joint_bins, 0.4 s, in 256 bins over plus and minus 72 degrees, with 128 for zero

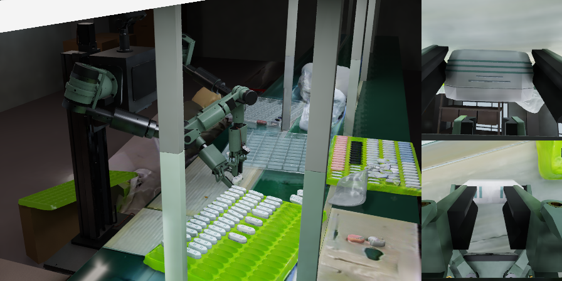R joints 163 -108 -106 -51 20 116 61, 438 20 67, 1 -1 -100, -24 -97 0, 21. L joints 20 93 27 -105 -11 96 52, 432 20 12, 78 -19 -60, 24 97 0, 63. Camera 938 -1677 846, -32 88 -34, 94 34 0

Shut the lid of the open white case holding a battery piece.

128 128 128 128 128 128 128 80 129 129 128 129 129 130 127 255
